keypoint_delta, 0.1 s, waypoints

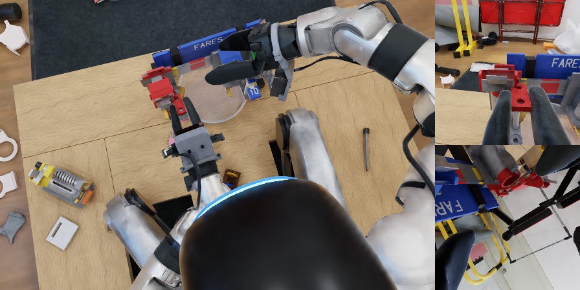R 2 495 257, -89 46 -2, -24 -50 -83, 85. L -65 557 193, -36 2 93, 93 0 36, 16. Camera 942, 0 97 22, 100 0 0

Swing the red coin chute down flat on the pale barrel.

R500500500500502504498496497 L500504504486500494515500506
